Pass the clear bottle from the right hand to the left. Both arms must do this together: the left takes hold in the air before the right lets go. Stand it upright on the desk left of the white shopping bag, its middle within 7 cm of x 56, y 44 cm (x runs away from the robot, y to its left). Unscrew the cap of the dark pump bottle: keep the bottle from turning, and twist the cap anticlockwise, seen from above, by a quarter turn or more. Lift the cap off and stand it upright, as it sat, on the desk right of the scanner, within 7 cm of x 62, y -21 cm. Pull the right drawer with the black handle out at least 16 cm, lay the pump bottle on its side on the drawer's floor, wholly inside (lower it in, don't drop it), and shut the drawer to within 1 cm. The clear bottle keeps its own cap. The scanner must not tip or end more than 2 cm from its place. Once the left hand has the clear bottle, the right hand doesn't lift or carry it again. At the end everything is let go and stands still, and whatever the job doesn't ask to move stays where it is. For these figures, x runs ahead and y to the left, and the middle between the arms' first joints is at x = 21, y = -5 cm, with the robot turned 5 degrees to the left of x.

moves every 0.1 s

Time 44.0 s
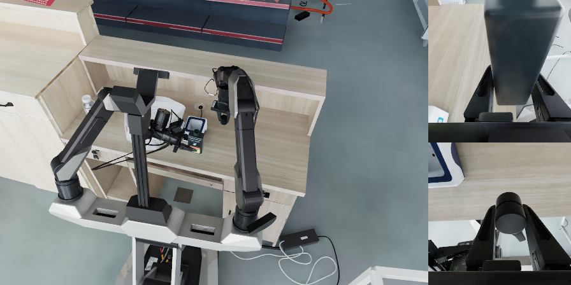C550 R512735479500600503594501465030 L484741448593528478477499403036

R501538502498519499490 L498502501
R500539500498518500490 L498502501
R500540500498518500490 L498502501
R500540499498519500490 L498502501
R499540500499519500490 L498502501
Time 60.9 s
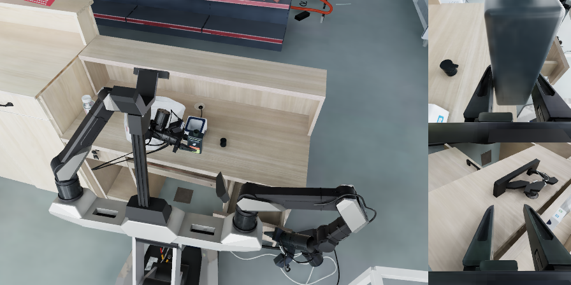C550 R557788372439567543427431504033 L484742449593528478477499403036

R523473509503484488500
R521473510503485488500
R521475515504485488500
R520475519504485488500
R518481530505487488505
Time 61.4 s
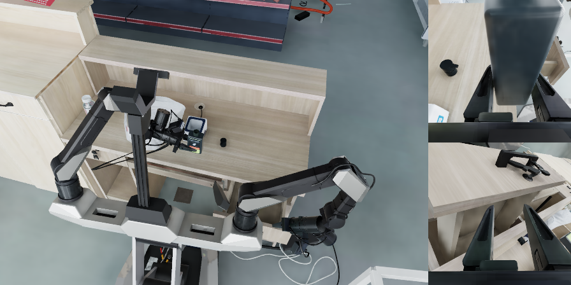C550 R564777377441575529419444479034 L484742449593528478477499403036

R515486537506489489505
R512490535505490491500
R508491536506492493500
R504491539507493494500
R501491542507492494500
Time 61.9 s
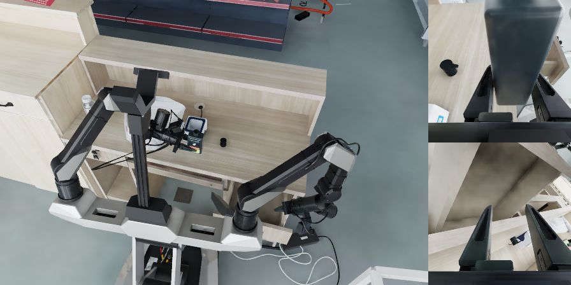C550 R567774394445580525419456462038 L484742449593528478477499403036

R502492528505495495500
R499491528507495496508
R496490533508496497508
R493489541509493497500
R496491527507495497500
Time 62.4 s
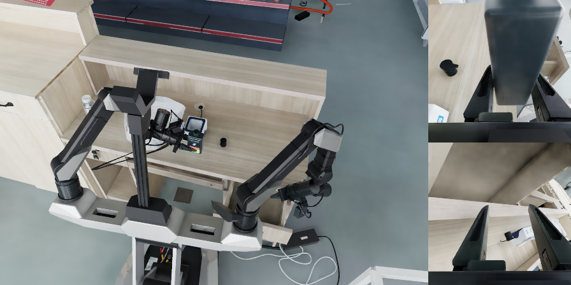C550 R565771408446580526421464450045 L484742449593528478477499403036

R493489526508495498500
R489486530509496499500
R484485537510493499500
R490488525507495499500
R488487524508496500507
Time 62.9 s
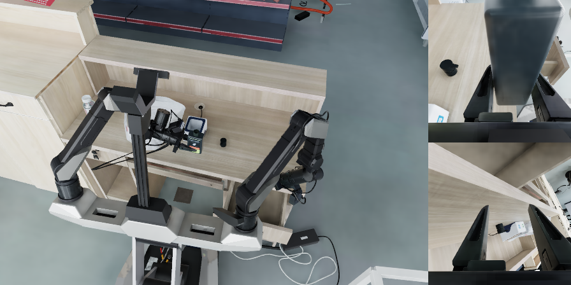C550 R560767420445578529426470440047 L484742449593528478477499403036

R485485528509496501507
R479482533511493501500
R487486523508495500500
R484485520508496501500
R479482523509495503500
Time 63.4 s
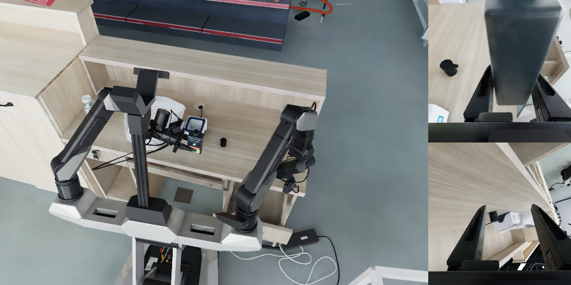C550 R553763429442575532431476432052 L484742449593528478477499403036

R473479526510493503500
R483484518507496502500
R482483516508495503507
R477480518509495504507
R470476522510493505500
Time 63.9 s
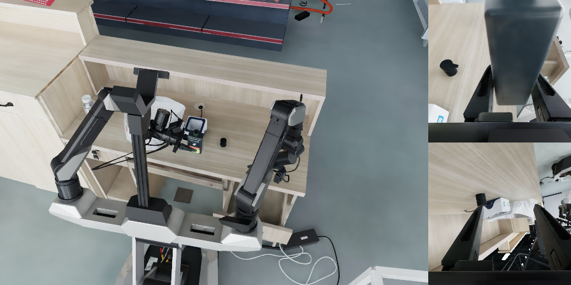C550 R541756439435568534441481422058 L484742449593528478477499403036

R481482515508495503500
R474477514509493505500
R462469516512491508500
R451461516514488510506
R450460513514488510506
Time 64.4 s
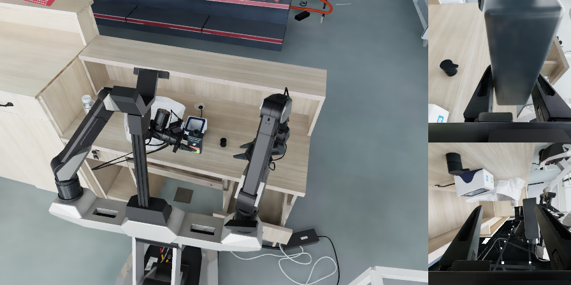C550 R527746445425557533453487413060 L484742449593528478477499403036

R451458507513487511506
R451457500512486511500
R452456496511486512505
R452455495512486513500
R471470497508492509500
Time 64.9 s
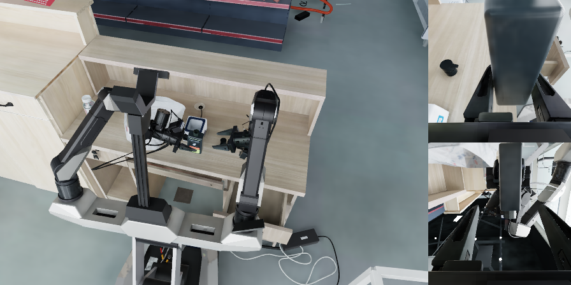C550 R502727446409536522476498403069 L484742449593528478477499403036

R489485498505497504500
R499493499
R500495499
R500495500
R500495500
R500495500
R500495500
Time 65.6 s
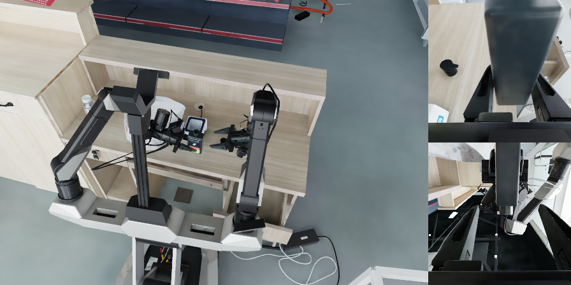C550 R501726445409535521477499403069 L484742449593528478477499403036

R500495500
R500496500
R500497500
hold
hold
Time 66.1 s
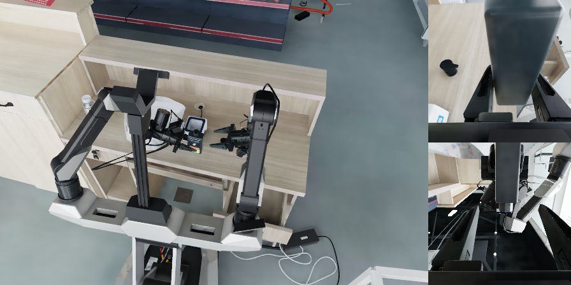C550 R500725445408533521477500403069 L484742449593528478477499403036

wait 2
R494502501
R487504503
R477508503
R472510503
R471511502
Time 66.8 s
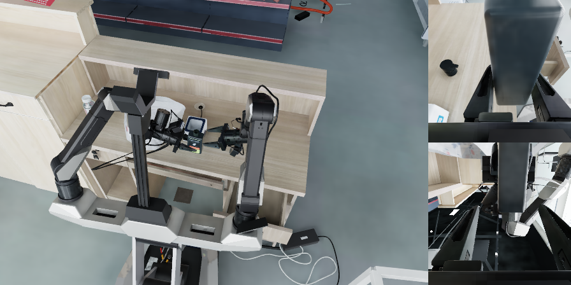C550 R493726448408533523476500403069 L484742449593528478477499403036

R475511501
R480510501
R488507499
R490506500
R490505501
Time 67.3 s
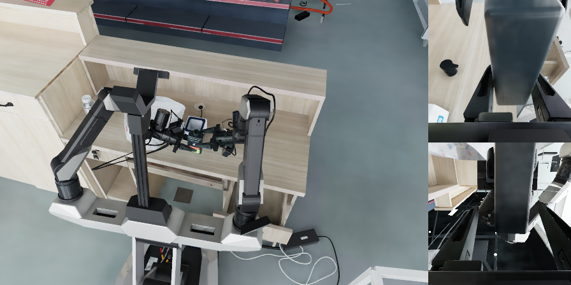C550 R485729449408532523476500403069 L484742449593528478477499403036

R490505500
R491505500
R491505500
R491506500
R492506500
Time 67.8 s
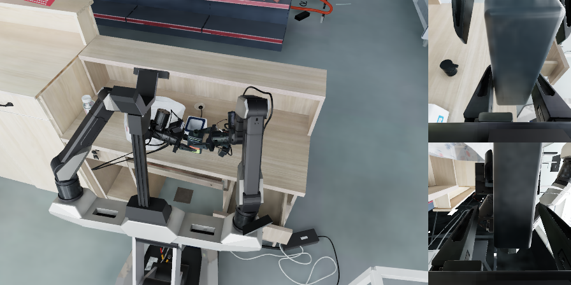C550 R482730450408532522477501403069 L484742449593528478477499403036

R494505500
R497503499499499499460
R498502499499500499460
R499501500500500500460
R499500500501499500463
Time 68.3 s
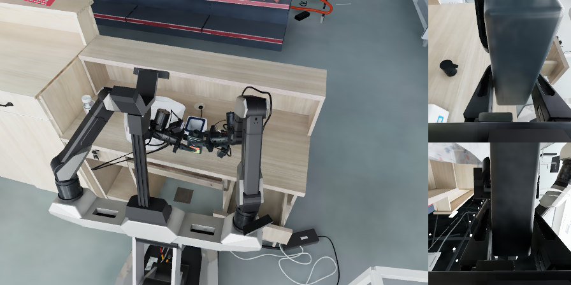C550 R481732450408534522477499403037 L484742448593528477477499403036

R499500501501500500464
R499500500500500500464
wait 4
L500500500500499500540
L500500500500500500540
L499501499500500501534
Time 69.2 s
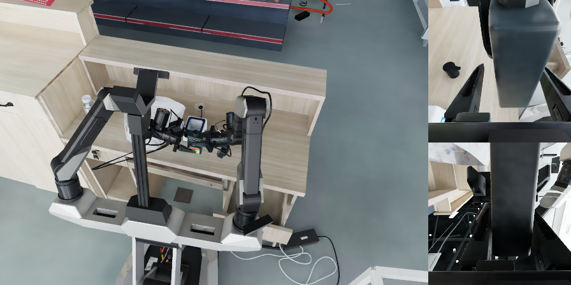C550 R481732450409534522476499403036 L484741449594527478477501403067

L498503498499500502514
L498504498
L499504498
L499505498
L498505498
R507500497499500496490 L488500501
R514500493498500491490 L479495503
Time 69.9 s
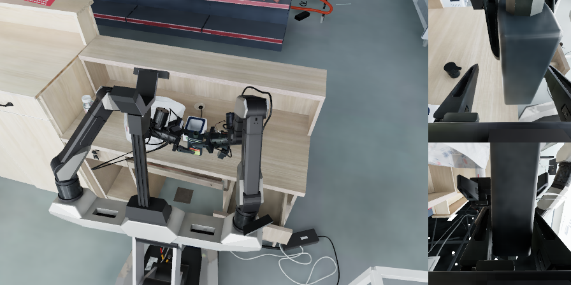C550 R482733448410538519478497403036 L482739449594527478477501403075

R522498492498501486490 L470489506
R526495494499501485490 L466487507
R522494496499502488490 L470490505
R521497495498502488490 L470490505
R523501490498501485490 L467489505
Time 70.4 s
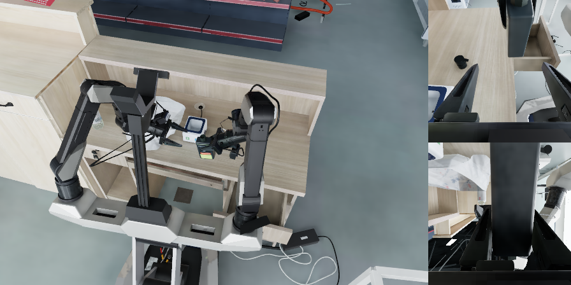C550 R492734443421559517477498403036 L469732453594527478477501403075

R521501491498501487490 L470491506
R523503489498501486490 L484496504
R528509484496501483490 L494502499
R519506489497501489490 L497506496
R519506488498501488490 L498505496
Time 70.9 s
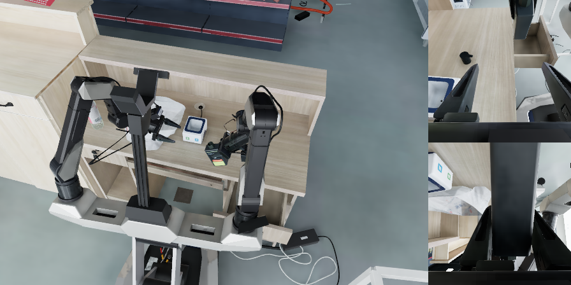C550 R502737436437577514477498403036 L463729455594527479478501402075

R525511483497501483490 L498504497
R519508486497501488490 L498505497
R519508485497501489490 L499505497
R526512482496501484490 L499504497
R519509484496501488490 L498504497
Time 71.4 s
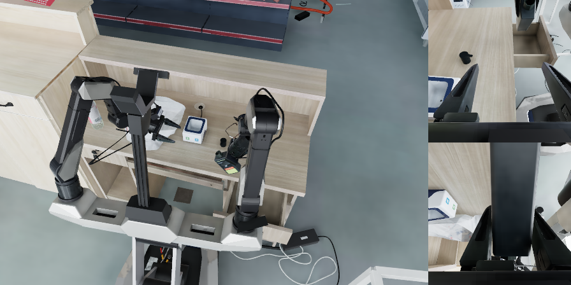C550 R513742429458590509476499403036 L463729454594527479478501402075

R518508485496501488490 L498504498
R525511482496501483490 L499504498
R518508484496500488490 L499505497
R518509483496500488490 L498505497
R526512482496501483490 L498504497
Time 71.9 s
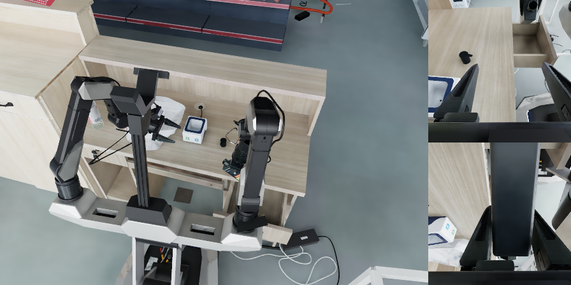C550 R522747422480598505474499403036 L463729454594527479478501402075

R519509484496500488490 L499504497
R518509483496500488490 L499504497
R525511481496500483490 L498504498
R518509483496500488490 L498504498
R516512483495501488490 L499504497
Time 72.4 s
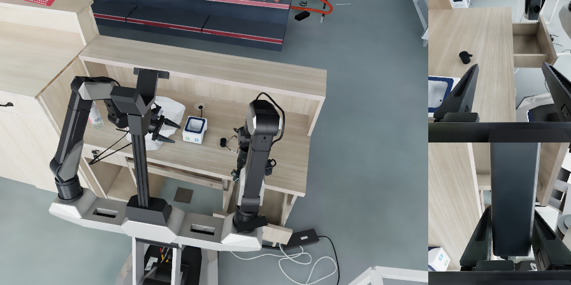C550 R531751415500600500475500403036 L463729454594527479478501402075

R522516483495501483490 L499504497
R520524480493500481490 L499504498
R514526483492500483490 L498504498
R508522487493499487490 L498504497
R505519490493499490490 L499504497
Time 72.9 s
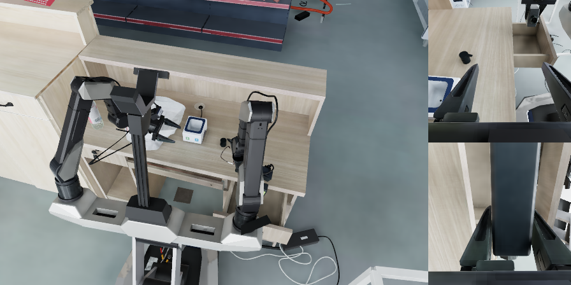C550 R538760411526597495473502404036 L463729454594527479478501402075

R503517493494499492490 L499504497
R503515494495499492490 L498504497
R503512494496499493490 L498505498
R503509494496499494490 L499505498
R503508495497500495490 L499504497
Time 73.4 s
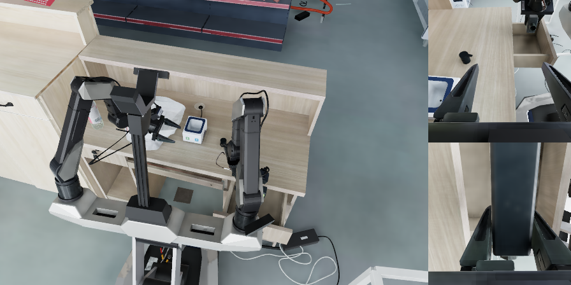C550 R539766410535593491473501404036 L463729454594527479478501402075

R503508496497500495490 L498504497
R503508497497499494490 L498504497
R503507496497499495490 L499504497
R503504497498499497490 L499504497
R504501498499500497490 L498505498
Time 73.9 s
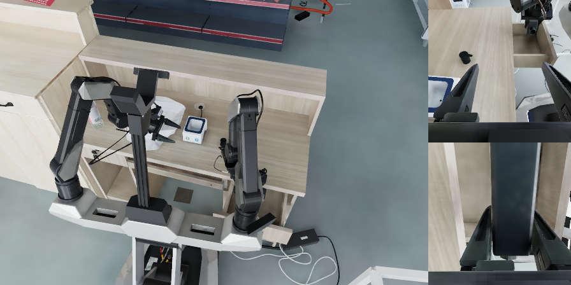C550 R539770409539592490473501404036 L463729454594527479478501402075

R504499498 L498504498
R503499498 L499504497
R503499498 L499504497
R503499498 L499504497
R503499498 L498504498
R503499498 L498504498
R503499498 L499504498
R503499498 L499503498
R504499498 L499503498
R504499498 L499503498
R504499498 L499503498
R503511496 L499503498
R502523494 L499503498
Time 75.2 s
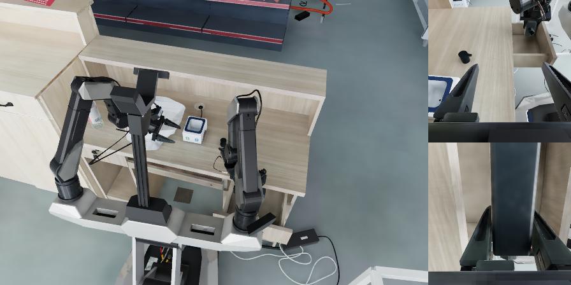C550 R538772410540592492473504404036 L463729454594528479478501402075

R502533489496500499490 L499503498
R503537486495499498490 L499503498
R503533487496500498490 L499502499
R504534487495500498490 L499502499
R504534489495500498490
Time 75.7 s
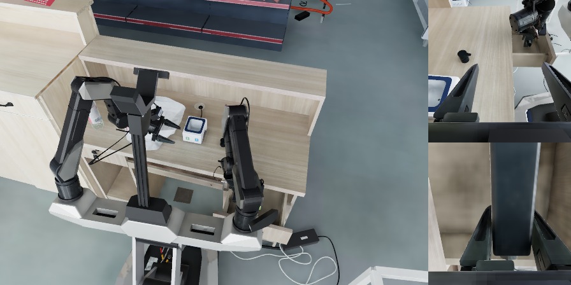C550 R538788409540591492473503404036 L463729454594528479478500403075

R503532492496500499490
R503520493497500499490
R503516493
R503515495
R502516496
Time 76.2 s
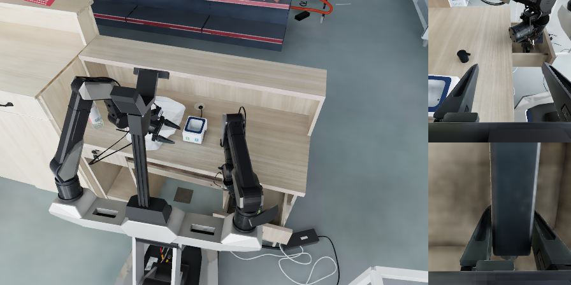C550 R538797408540591490473502404036 L463730454594528478478500403075

R503511496
R502509496
R502508497
R502508497
R503508497
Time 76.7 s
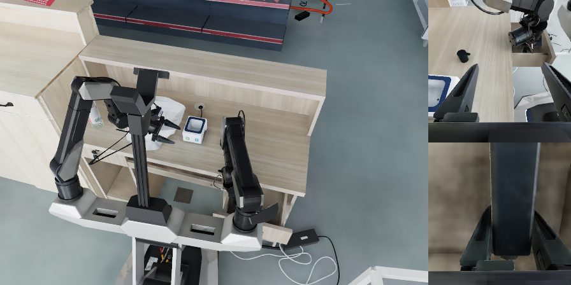C550 R538802407540591490473501404036 L463730454594528478477500403075

R503508497
R502507497
R502504497
R502503497
R502503497
R502503497
R502503497
R502503497
R502503497
R502503497
R502503497
R502503497
R502503497
R502503497
R502503497
R502503497499500499518
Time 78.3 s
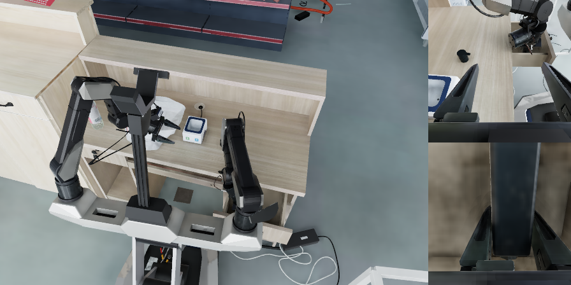C550 R538803407541591490473501404037 L463730454594528478477500403075

R502503497499500499518
R501503497499500500516
R501501498
R502501498
R502501498
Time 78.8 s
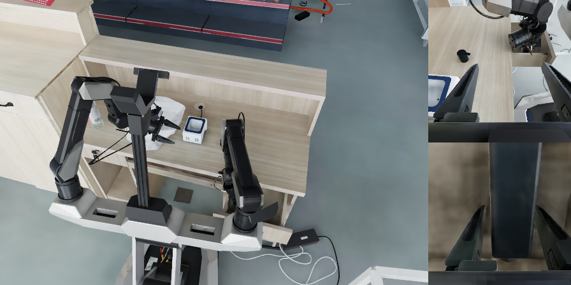C550 R538804407541591490474501404053 L463730454594528478477500403075

R502500498
R500486498498501500500
R498472499
R495453503499503502500
R492442505500503503500
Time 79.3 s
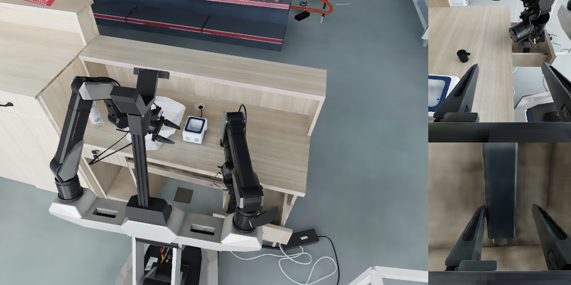C550 R538793405540590484471495404053 L463730454594528478477500403075

R500450507501509506485
R506462507502515509485
R515475503502519508475
R518482501502519508483
R519486498501520508478
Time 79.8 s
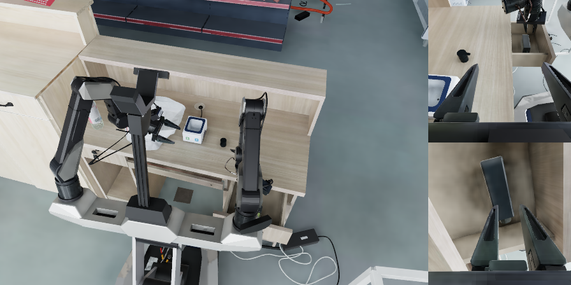C550 R541778405520595476449489414021 L463730454594528478477500403075

R519487496500521508486
R520490495503520508490
R521494492505520507500
R520496487505521506500
R519498484505520506500
